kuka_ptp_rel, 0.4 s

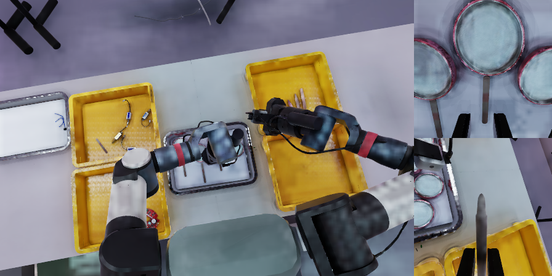R joints -29 -82 33 -125 -50 33 -108, 373 -205 204, 51 42 -75, 86 -27 43, 10. L joints -73 17 -72 -80 51 81 8, 275 -39 49, -1 1 -100, 2 -100 -1, 19. Camera 69 33 1168, 25 -4 -97, -17 -99 -1

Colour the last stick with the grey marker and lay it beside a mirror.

R: GRIP(0.0)
L: PTP_REL {A1 1.55, A2 16.44, A3 5.68, A4 -17.88, A5 3.57, A6 5.74, A7 -5.16}
L: GRIP(20.4)
